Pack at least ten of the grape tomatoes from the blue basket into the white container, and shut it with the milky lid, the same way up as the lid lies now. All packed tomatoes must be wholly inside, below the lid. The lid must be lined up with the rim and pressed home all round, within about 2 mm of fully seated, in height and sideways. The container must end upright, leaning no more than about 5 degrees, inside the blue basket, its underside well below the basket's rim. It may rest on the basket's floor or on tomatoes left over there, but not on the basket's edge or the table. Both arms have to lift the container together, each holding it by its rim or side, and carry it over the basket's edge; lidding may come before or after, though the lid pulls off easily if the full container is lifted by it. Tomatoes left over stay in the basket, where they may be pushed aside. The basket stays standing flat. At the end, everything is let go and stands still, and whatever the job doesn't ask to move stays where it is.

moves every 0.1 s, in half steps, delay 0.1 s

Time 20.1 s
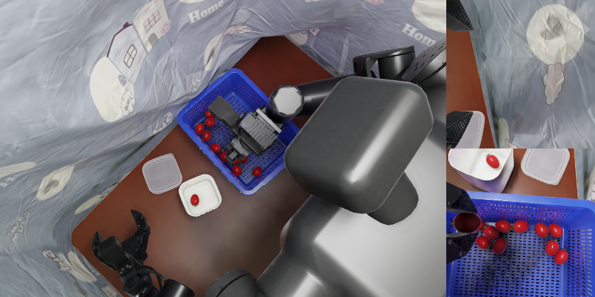C577 R509783309485599497567512573026e599704335 L426778264456558568584499555103e528706192

R467502465497490503490
R460506458497486503490
R446502443496482504490
R466502466499488501504
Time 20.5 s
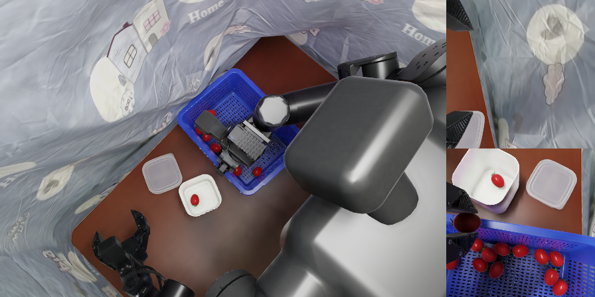C577 R502784300483598494560515578026e590706332 L426778264456558568584499555103e528706192

R467504465499490501500
R460508455497486503490
R451506441496482504490
R467504468499490504490
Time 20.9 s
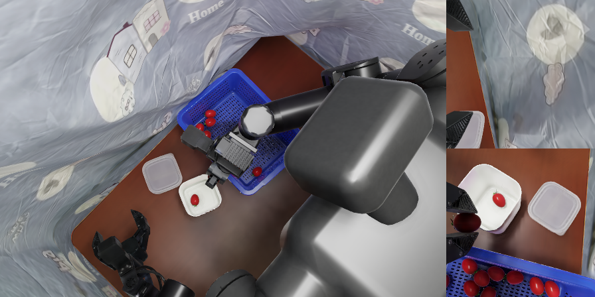C577 R494785291482598490552518583026e581706329 L426778264456558568584499555103e528706192

R470516470499490504490e462492500
R466534463497486503490e449488497
R458538457499482504504
R475520474500490503500
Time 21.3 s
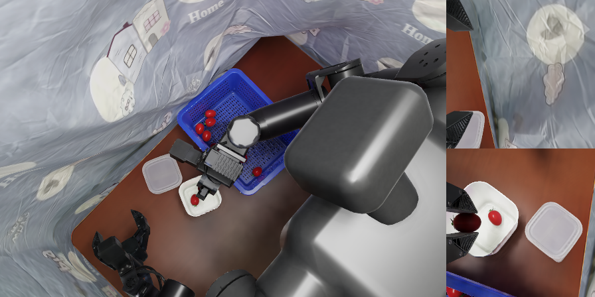C577 R487790284480597486544521587026e572705328 L426778264456558568584499555103e528706192

R488534486500494500490
R490560491499492501490
R490568488500490503490
R493560493
